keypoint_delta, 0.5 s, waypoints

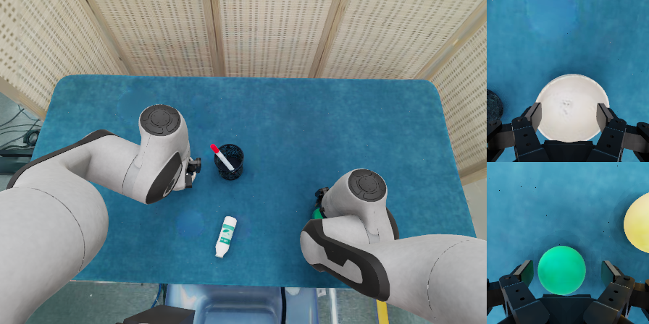R 229 840 141, 1 100 -2, 24 -3 -97, 76. L -194 761 257, -14 99 3, -99 -14 -9, 62. Camera 876, -1 93 36, 100 1 0

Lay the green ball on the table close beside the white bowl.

R499506503498499501495503509 L411482461510502452494499529
